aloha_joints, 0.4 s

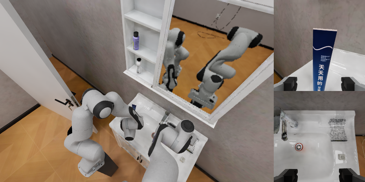R joints 5 -16 -4 -145 -2 140 47, 466 -215 292, 18 0 -98, 0 -100 0, 54. L joints 17 26 -30 -150 131 105 -121, 470 217 73, 77 54 -33, 58 -82 1, 59. Camera 49 -179 1224, 46 38 -81, 63 -77 0
[0.297, 0.459, -0.518, -2.613, 2.290, 1.832, -2.111, 0.76, 0.084, -0.281, -0.075, -2.534, -0.028, 2.435, 0.819, 0.69]

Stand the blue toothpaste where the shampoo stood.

[0.304, 0.391, -0.538, -2.642, 2.249, 1.873, -2.094, 0.76, 0.084, -0.281, -0.075, -2.534, -0.028, 2.435, 0.819, 0.70]
